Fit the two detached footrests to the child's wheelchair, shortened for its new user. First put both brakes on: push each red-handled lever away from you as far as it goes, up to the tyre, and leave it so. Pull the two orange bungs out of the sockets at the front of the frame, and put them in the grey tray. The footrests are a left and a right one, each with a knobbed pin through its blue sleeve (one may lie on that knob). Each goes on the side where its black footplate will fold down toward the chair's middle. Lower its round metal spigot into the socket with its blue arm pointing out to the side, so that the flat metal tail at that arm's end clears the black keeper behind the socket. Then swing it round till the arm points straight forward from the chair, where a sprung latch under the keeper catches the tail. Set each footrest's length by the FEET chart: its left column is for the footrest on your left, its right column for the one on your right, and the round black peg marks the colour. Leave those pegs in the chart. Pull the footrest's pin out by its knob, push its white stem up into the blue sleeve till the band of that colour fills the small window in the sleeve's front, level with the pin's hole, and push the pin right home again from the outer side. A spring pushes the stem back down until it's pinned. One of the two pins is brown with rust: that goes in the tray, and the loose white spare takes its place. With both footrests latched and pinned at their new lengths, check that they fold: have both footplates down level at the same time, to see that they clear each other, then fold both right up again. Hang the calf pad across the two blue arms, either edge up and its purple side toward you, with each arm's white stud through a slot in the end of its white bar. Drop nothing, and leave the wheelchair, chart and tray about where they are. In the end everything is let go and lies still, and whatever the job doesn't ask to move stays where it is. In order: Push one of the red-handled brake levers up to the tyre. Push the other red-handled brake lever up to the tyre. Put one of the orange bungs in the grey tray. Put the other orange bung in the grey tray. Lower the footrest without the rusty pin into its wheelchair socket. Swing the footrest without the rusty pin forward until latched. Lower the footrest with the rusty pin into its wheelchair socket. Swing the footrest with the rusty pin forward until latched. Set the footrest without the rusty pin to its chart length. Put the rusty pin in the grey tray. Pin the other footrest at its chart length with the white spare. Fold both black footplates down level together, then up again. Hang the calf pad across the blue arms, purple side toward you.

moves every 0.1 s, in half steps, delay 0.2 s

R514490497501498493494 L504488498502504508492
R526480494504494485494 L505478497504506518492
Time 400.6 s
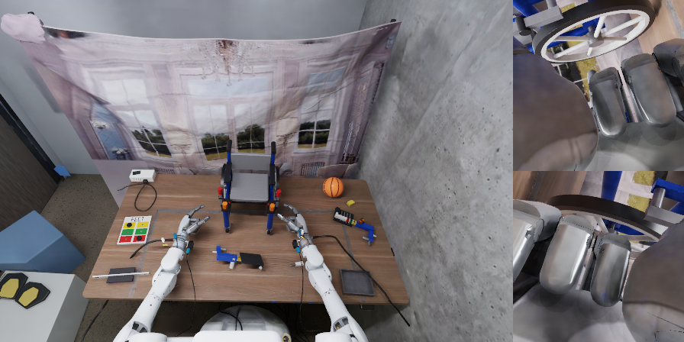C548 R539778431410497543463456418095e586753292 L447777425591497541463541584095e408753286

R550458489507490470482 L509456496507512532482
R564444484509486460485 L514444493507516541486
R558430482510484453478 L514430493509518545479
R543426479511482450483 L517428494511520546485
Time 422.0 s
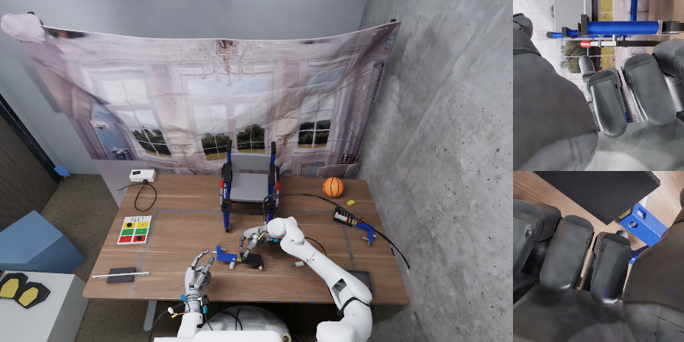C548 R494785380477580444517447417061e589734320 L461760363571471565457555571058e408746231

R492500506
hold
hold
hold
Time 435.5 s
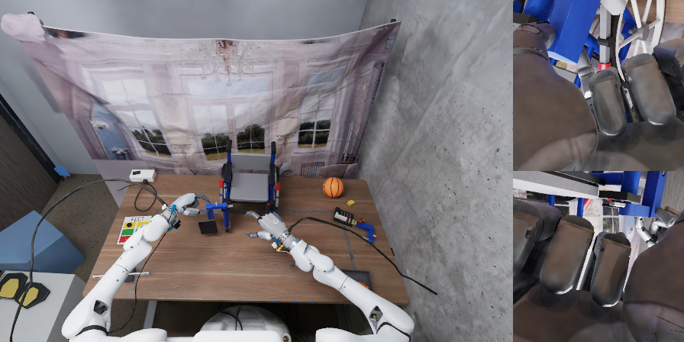C548 R500751397433564537513559420066e612727296 L452753419571569510488497599024e383726293

L502496499
hold
hold
hold
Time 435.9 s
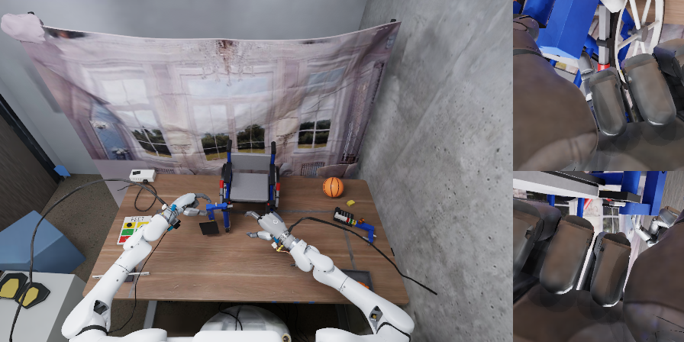C548 R500751397433564537513559420066e612727296 L452753419571570510488498599047e383725292

L499500485500496500500
L498502470500494500500
L502508450500490500500
L504512440500486500500
L517512436498484501500
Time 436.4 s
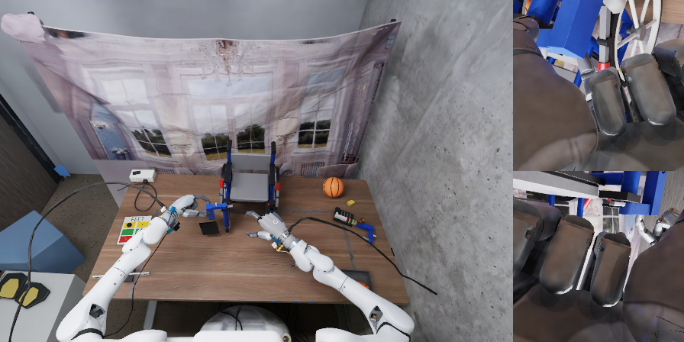C548 R500751397433564537513559420066e612727296 L452752417571569513485497599047e382724290

L528512435496482502500
L541508438498484501500
L547508441498484501500e506524459
L551506450497484499500e516546470
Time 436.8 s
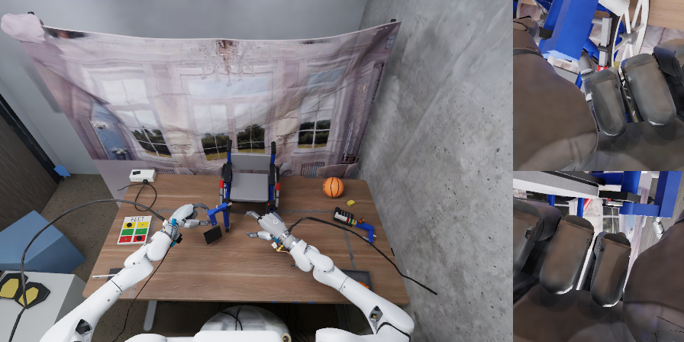C548 R500751397433564537513559420066e612727296 L454753406568569524470496595047e377720279

L557502456498482496500
L551500468499486498500
L550500475498490496500
L539498485501492497500
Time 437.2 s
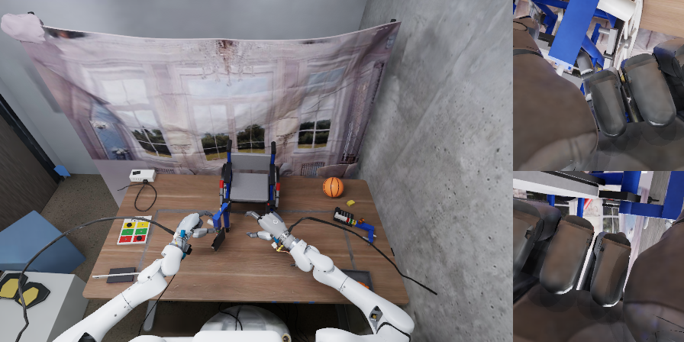C548 R500751397433564537513559420066e612727296 L460754399564570532459496591047e379725274

L535498489501494497500
L523498493
L513498496
L504498498
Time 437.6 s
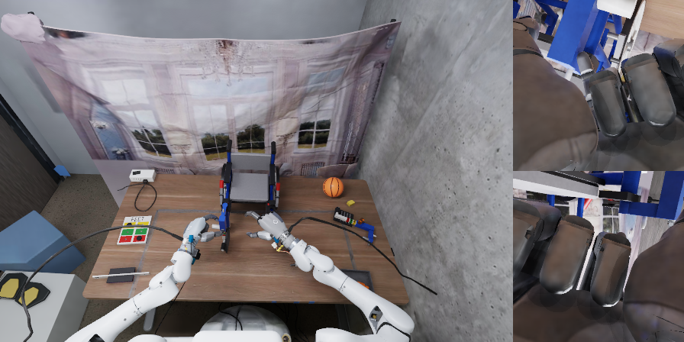C548 R500751397433564537513559420066e612727296 L467754396562570536452497588047e383732275

hold
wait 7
R517510498497504495500 L488496495
R532518497496506491500 L477490489
R563534496492512484500 L468470467
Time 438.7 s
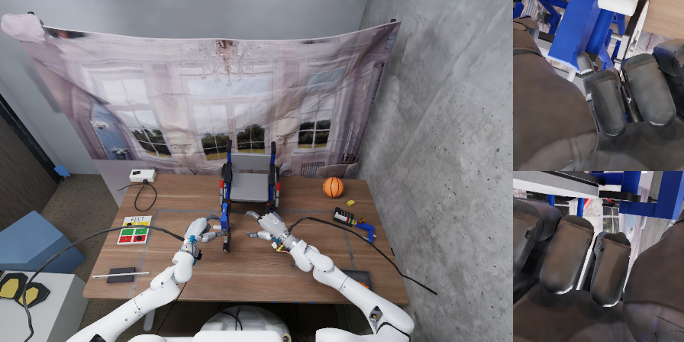C548 R501751397433564537513559420066e613726295 L468754395563569536453497588047e383732275

R584546494490516480500 L469454446501502502500
R608560493489520472500 L490456429512520501500
R621568492487520469500 L505472420521536501500
R629568494484522468500 L509500413522546500500
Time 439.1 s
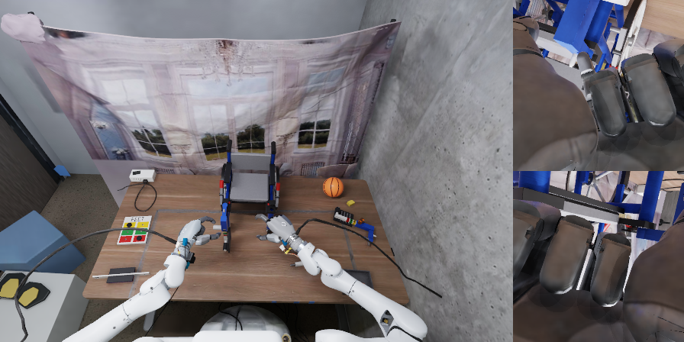C548 R512757397442572539511554417067e617720291 L464748389564569535453498588047e379726269

R629566499484524468500e518444469 L509512413522548500500e502484432
R630560505486524467500e513454476 L510512417523550502500e505500464
R631558509484524468500 L513506422526552503500
R634554519484524468500 L514500433530550507505
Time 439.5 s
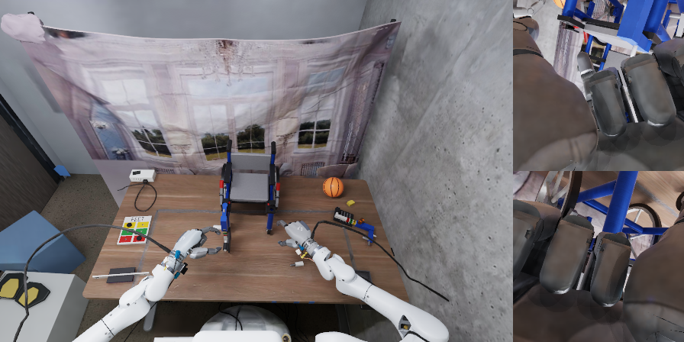C548 R540771397469587538507542409067e623706285 L470742369575562523489478597047e376716253

R638550526486524467500 L517502440533550513505
R638544532485526465500 L519498448535550516500e500514558
R638538537486526467500 L519498457535548521500e503522561
R635528547487526469500 L519492466537546522500
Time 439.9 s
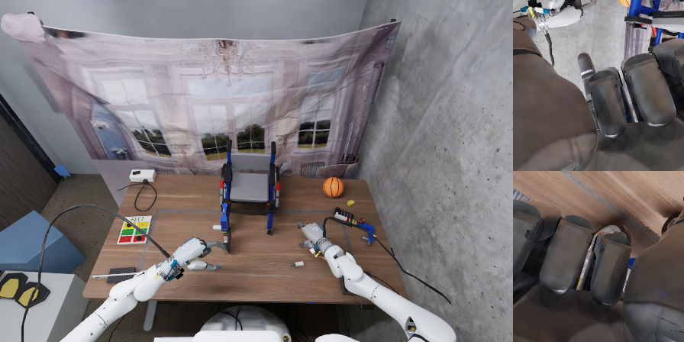C548 R567783401496595530500530405067e624703283 L474742354577563507526458587051e376716258

R636528549487526469500e483566515 L522490467540544523500
R633522557487526469500e476574528 L522492471540542527500e507514568
R632518560486526471500 L523492473541542529500e511516568
R630510570488526470496 L524488481545538529505
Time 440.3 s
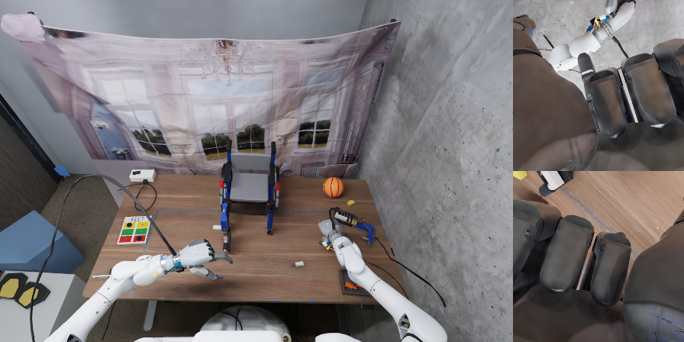C548 R594790409524595518490521403067e622711286 L479742344567575500560446560051e376719271

R629506572488526470500 L525488483546536531505
R611504566490522476500 L525488483547536532500
R596502560492520479500 L526490485547534532500
R570502542492514484500 L525490488548530534500
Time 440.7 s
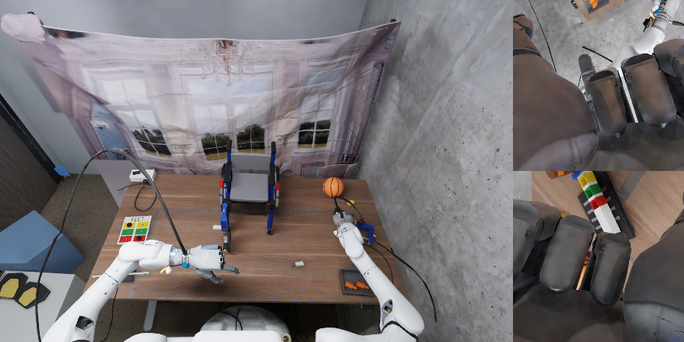C548 R620794421546589503477515404065e615720298 L483743339549587509583450525055e378719283

R547500528495510489500 L526492489551530535500
R523498515497506495500 L525494492551528535500
R509500505 L526496494551526535500
L525498497553526534500
